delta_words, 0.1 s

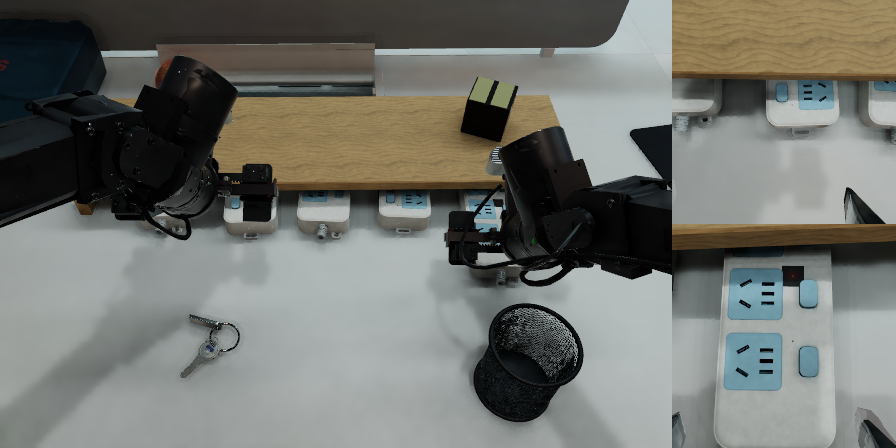R 205 549 420, 2 83 56, 100 0 -3, 87. L -145 482 428, -1 83 55, 100 1 0, 87. Camera 607, 0 77 64, 100 0 0

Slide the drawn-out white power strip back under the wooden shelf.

R down 1 away 1 tipaway 0 open 1 L right 0 tipaway 0 open 1
